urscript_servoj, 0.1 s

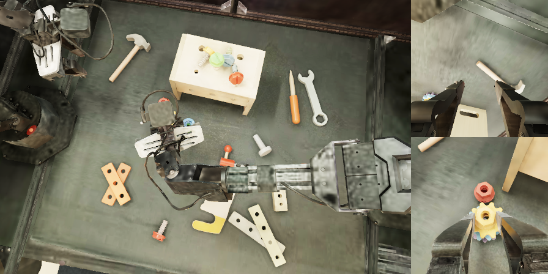R joints 9 44 -19 -58 62 102, 67 124 52, 70 34 -63, 43 -90 -1, 27. L joints 61 -38 56 -14 58 47, 152 341 115, 11 -29 -95, 94 35 0, 42. Camera -104 -7 695, 21 4 -98, 17 -99 0
servoj([0.1548, 0.7657, -0.3353, -1.0127, 1.0797, 1.7804]) # right
rq_move(131) # right
servoj([1.0724, -0.6584, 0.9834, -0.2440, 1.0123, 0.8248]) # left
rq_move(59) # left

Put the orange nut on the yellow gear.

servoj([0.1530, 0.7750, -0.3296, -1.0136, 1.0731, 1.7851]) # right
rq_move(255) # right
rq_move(61) # left
